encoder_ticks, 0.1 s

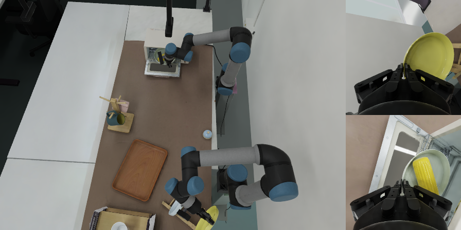R joints -190 -91 116 -125 -107 -30, 487 -440 114, 11 -31 -94, 31 -89 33, 4. L joints -174 -101 109 -46 -57 -67, 175 708 327, -72 47 -50, 42 -28 -86, 4. Camera 365 797 1663, 3 -45 -89, -100 -7 1
-109,1011,3373,629,832,1704,4,65,902,3293,1527,1397,1282,4

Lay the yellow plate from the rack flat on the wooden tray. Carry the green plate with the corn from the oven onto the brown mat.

-41,1008,3344,672,811,1773,0,71,888,3253,1576,1403,1288,0
